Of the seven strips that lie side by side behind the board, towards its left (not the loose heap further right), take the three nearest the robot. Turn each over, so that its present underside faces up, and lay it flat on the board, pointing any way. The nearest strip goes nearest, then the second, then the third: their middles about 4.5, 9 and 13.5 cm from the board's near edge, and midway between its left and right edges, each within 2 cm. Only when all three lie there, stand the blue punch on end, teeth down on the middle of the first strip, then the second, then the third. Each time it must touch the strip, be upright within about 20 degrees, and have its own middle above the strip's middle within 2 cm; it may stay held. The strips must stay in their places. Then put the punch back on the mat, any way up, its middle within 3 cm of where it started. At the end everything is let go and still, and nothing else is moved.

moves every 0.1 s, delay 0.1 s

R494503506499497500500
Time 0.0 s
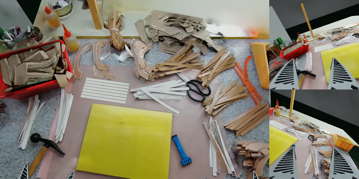C563 R560660266501540592593467514119e536624107 L432659272504537593595528485119e375595132

R488505512498495500500
R483507521497492499487
R478509526497490498487
R478508528497490498495
R477508529497489498491
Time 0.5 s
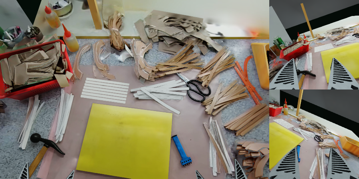C563 R551666275489546588590468529105e544637117 L432659272504537593595528485119e375595132

R476507530497489499491
R477508530497489499500
R485504520499493499500
R484504520499493499490
R477509523497490499490
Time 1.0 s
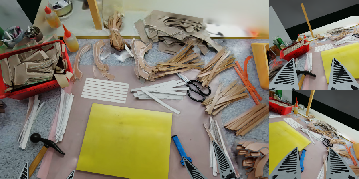C563 R542670286476551583584468543092e555652135 L432659272504537593595528485119e375595132

R476509528496489499500
R485504520498493499500
R485503521498493499490
R478509523497490499490
R477509528497489498500e511507550
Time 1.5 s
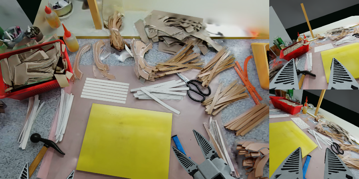C563 R532675296464556575576471558076e563658154 L432659272504537593595528485119e375595132

R485504520498493499500
R487502522498494499490
R480508524497491499490
R478509528497489499500
R486503520499493499500
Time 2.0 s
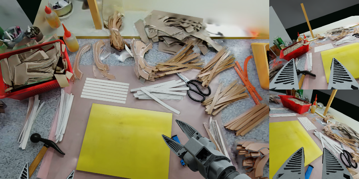C563 R522680307454561564565474571062e568660174 L432659272504537593595528485119e375595132

R486503521498493499490
R478508523497490499490
R478507529497489498500
R486502521498493499500
R487501522499493499491
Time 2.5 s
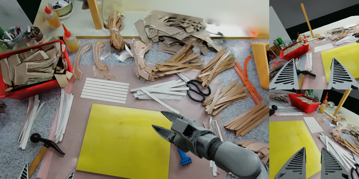C563 R513684317446565553553478582051e570657193 L432659272504537593595528485119e375595132

R479507523497490499491
R478507528497490499500e500480547
R486501522499494499500e503484533
R490501524499494499490
R482506525497491499490
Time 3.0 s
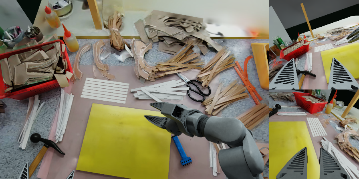C563 R504690327439569540539482590036e569649212 L432659272504537593595528485119e375595132

R478505528497490499500
R484499521499493500500
R487497518499494500493e494479528
R486502514498494500493e494478527
R493498519500496499500
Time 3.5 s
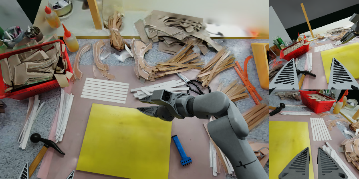C563 R496693335435571528527487595025e564641226 L432659272504537593595528485119e375595132

R492498515500496500500
R490499510499496500500
R492499507
R494497505
R495499503500498500500e500491508
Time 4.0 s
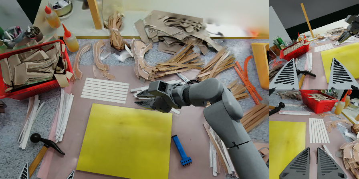C563 R494694341435572524523488597023e560633235 L432659272504537593595528485119e375595132

R495500503e500489509
R501498508500499500500
R499499507
R495499505500498500500
R495498503
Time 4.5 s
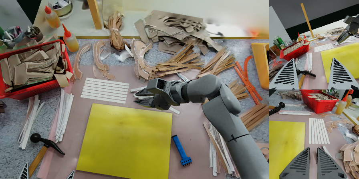C563 R492695343434572522520489597023e558629238 L432659272504537593595528485119e375595132

R497498502
R498499500
hold
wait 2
R492501501
R486502503501501499500
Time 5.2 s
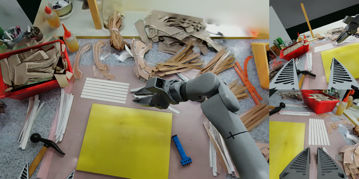C563 R491695343434572521519489598023e556628239 L432659272504537593595528485119e375595132

R475504506502503499500
R468507506502504499500
R476507501
R479506500501502500500
R481508503501503499500
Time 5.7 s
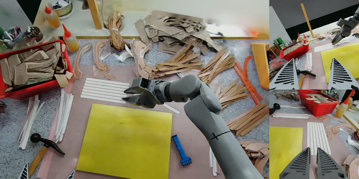C563 R480696346435572526523486596023e550628239 L432659272504537593595528485119e375595132

R479508500501503499500
R486506500
R490508499
R493510500
R493507502
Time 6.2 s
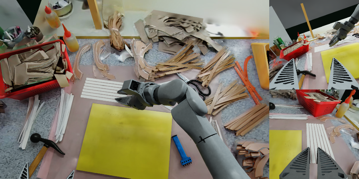C563 R472699347437572529526485595023e545629238 L432659272504537593595528485119e375595132

R494505502
R497504502
R499504502
R499504502
R499504501
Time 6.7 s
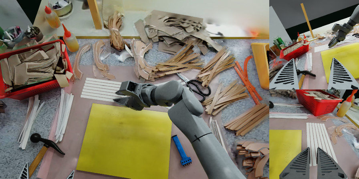C563 R470702348437572529526485595023e541627239 L432659272504537593595528485119e375595132

R500503501
R501503501
R500503501
R501502501
R501502500
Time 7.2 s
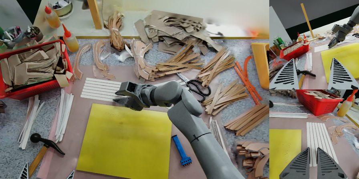C563 R470703348437572529526484595023e540627239 L432659272504537593595528485119e375595132

R501502500
R502502500
R502503500
R502503500
R501502500
R501502500
R501502500
R505502499
R510502499499501500500
R515503498
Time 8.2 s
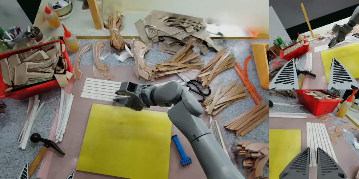C563 R471703348437572529526484595023e541627239 L432659272504537593595528485119e375595132

R517503498497501500500
R518503499497501500500e506498502
R519502500498500500500
R519503500498500500500
R519503500
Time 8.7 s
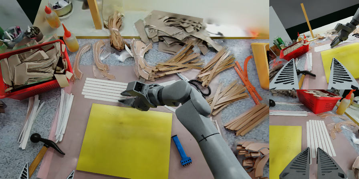C563 R477703346436572527525487596023e545628239 L432659272504537593595528485119e375595132

R519503500498501500500
R517503500
R511498500
R506494500
R503491500
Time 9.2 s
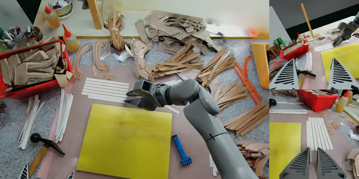C563 R482702346436573526526488596023e547628239 L432659272504537593595528485119e375595132

R501489501
R501494501
R501497501
R501498500
R500498500
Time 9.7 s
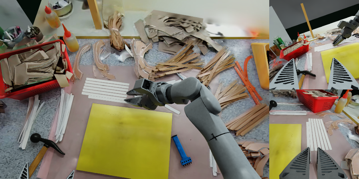C563 R482700346436573526526488596023e549628239 L432659272504537593595528485119e375595132

hold
hold
hold
hold
R501500499498501501500
R501501497496502501500
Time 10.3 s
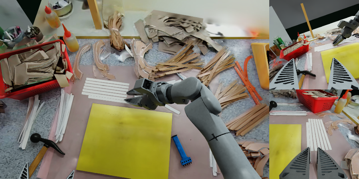C563 R483700346436573526527490596023e549629239 L432659272504537593595528485119e375595132

R500501495495503502500
R499498495495503503500
R499502494495503503500
R500505495495503502500
R500505496496502501500
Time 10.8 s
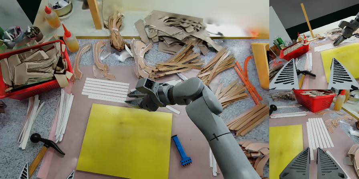C563 R483701344435572523531497595023e549628239 L432659272504537593595528485119e375595132

R498503498
R498501501
R498501501
R498500502
R498500501
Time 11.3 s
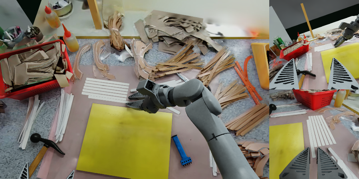C563 R484704343435573522533500595023e548628239 L432659272504537593595528485119e375595132

R498501501
R498502501
R498502500
R499502500
R499502500
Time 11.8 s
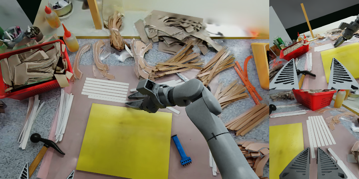C563 R483704343435572522532500595023e547627240 L432659272504537593595528485119e375595132

R499502499
R499502499
R500502499
R500502499
R500502499
R500502499500500500495
R500502499500500500495
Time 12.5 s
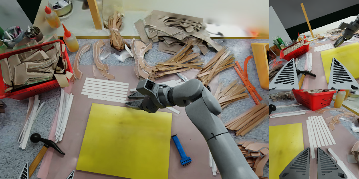C563 R483704344435572523533500595022e547627240 L432659272504537593595528485119e375595132

R500502498500499500495
R500501498500499500495
R500501498500500500495
R500501499500500500495
R501502499500500500495
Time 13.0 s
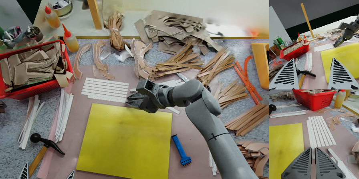C563 R483704343434572523532500595011e547628240 L432659272504537593595528485119e375595132

R501501500499500500495
R501501500499500499495
R501501500500500499495
R501501500500500499495
R501501500500500500508
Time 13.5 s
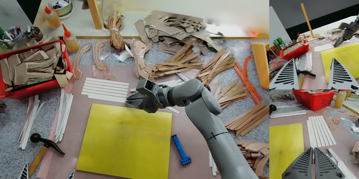C563 R483704343434572522532500595007e546627240 L432659272504537593595528485119e375595132

hold
hold
hold
hold
R501495500499501501500 L504500502499502498500
R501489499498501503500 L507500504499503495500
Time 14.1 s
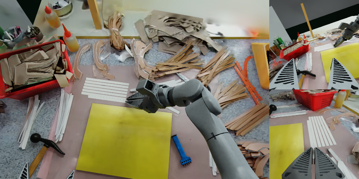C563 R483704343434572522532500595007e548628239 L432659272505538593595527484119e376596132

R502479495496502507500 L514500508498506491492
R503472492494504510500 L519498512497509487492e509508489
R508477485493505512500 L521496514497510485489e509514491
R511482480492505514500 L518497515497509485493
R513487476491504514500 L520498516497510485489
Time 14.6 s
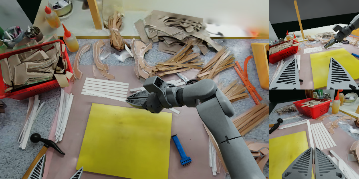C563 R485692338423561520537516592007e555633235 L443659276528540587595504468104e377598131

R513487476492504513500 L522498516497511486493
R513486476492505513500e527518478 L522497516498511486489
R513487475491505514500e527517477 L523497516497511485493e492517524
R517489477492505513500 L522495517497511485490
R516487477492505513500 L522496517498511486493
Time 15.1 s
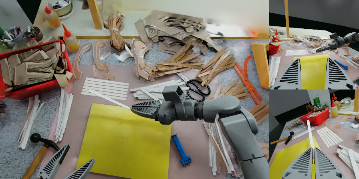C563 R490685327413545519537536586007e565641226 L455658282552535578585478453087e374604140

R513487475491504513500 L523496516498511485489
R512487475491504514500 L522493518498511485493
R512486475492505514500 L521493519498511485490
R512487474492505513500e517512471 L521492519498511485493
R512488474491504513500e517510471 L520491520498510486489
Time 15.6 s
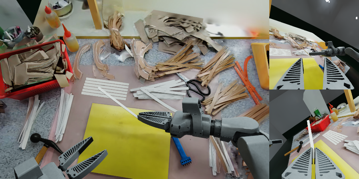C563 R496676315405522523531558575007e571649212 L470658287577521560561450439067e371612160

R516488476491504513500 L519490521499510486493
R515486477492505513500 L519489522499510485490
R512487475492504514500 L518487523499510485493
R511487474491504514500 L518486523500510485489
R511486475492504513500 L518487522499510485493
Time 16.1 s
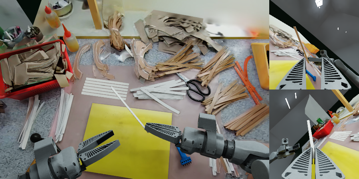C563 R503668303404502529521574564007e575653198 L482657293590502543533432434049e373621181

R506492484495503508500e506504478 L510488517500506491500
R505494487495502507500e506503481 L509489516500505493493
R507491487496502507500 L514495510499506491493
R508491487496503507500 L513494511499506491500
R504494491497502505500 L507495509500503495500
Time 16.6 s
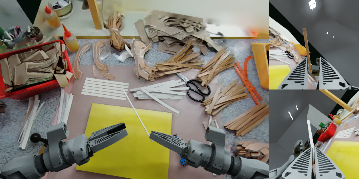C563 R507664296406491534513582556007e576656188 L489654298594487532513426434038e380629196

R502495493498501504500 L506496508500503496495
R503492494499501504500 L508498504499504495495
R504492494498501504500 L507497505499503495500
R503493496498501504500 L506498505499503497500
R503494497499501503500 L506499504499503497500
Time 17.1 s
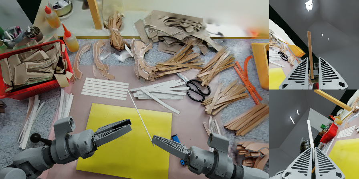C563 R508663293407487536509584553007e576657183 L492653300594481528505424435034e384632202

R502494497e505499494 L504498503500502497500
R502494497500501503500e505499493 L504499502500502498500
R502496496499501502500 L505499502500502498500
R502497497499501502500 L505499503500502498500
R502496499 L503500501
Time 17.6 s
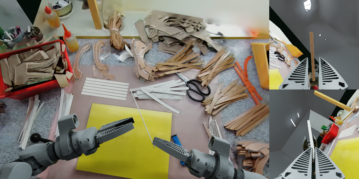C563 R509662291408485537506586551007e577657181 L494652302594477525499424435034e387634207

R502496500
R502495501
R502495501
R501496501
R500498500
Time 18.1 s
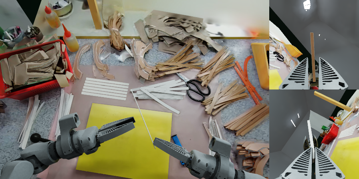C563 R509661291409484537506586551007e577657180 L494652302594477525498424435034e388634208

hold
hold
L506500501498500499500
L511500502
L513498503
L511496504499500499500
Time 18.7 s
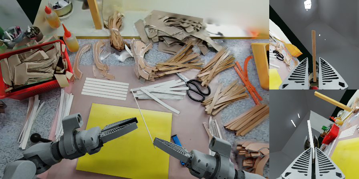C563 R509661291409484538506586551007e577657180 L497653302594477525498423436034e389635208

L509496503
L507496503
L505497502
L505497502
L505497502
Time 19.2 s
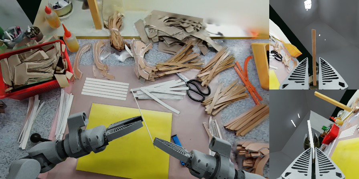C563 R509661291409484538506586551007e577657180 L501652303594477525498422437034e391636209

L505497502
L505497502
L504497502
L502498501500500500495
L500499501500500500495
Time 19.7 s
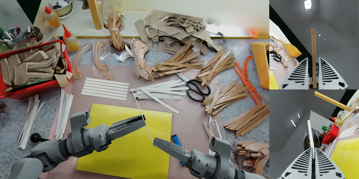C563 R509661291409484538506586551007e577657180 L503652303594477525498422437032e391636210

L500499501499500500495
L500499500499500500495
L499498501500500500495
L499499501500500500495
L499500501500500500495
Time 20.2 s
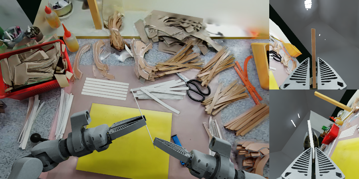C563 R509661291409484538506586551007e577657180 L503651304594477525498422437022e391636210

L499500500500500499495
L500499500500500499495
L501500500500500500495
L501500500500500500495
L500500500500500500495
